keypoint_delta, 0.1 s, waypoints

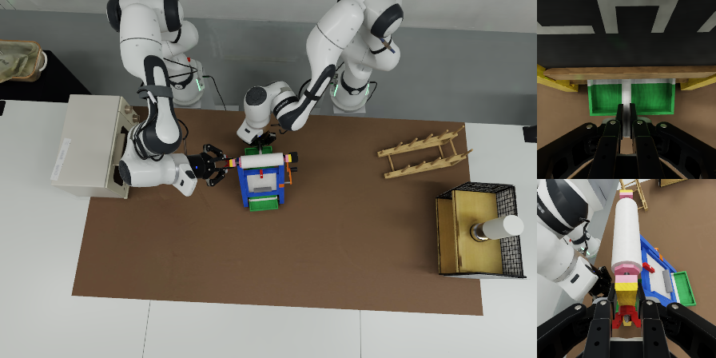R -132 1127 370, 75 60 29, 8 35 -93, 25. L -39 1374 521, 1 99 -14, -100 -1 -8, 10. Camera 1449, 0 96 27, 100 0 0

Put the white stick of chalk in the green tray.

R501500501502509476497492522 L497513488514495475494494473
